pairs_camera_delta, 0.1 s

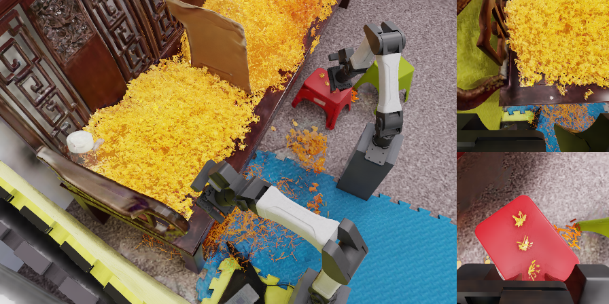R 487 -277 1791, -9 5 99, 98 -17 10, 41. L -28 163 1173, -51 16 85, 49 -75 44, 66. Camera 1592, 0 -50 -86

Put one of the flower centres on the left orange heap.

R: position x=-1 y=-21 z=-35 rotation rx=+1.1 ry=-0.2 rz=+0.1 grip=-1 | L: position x=-3 y=-16 z=+40 rotation rx=-2.5 ry=+3.7 rz=-2.7 grip=-6
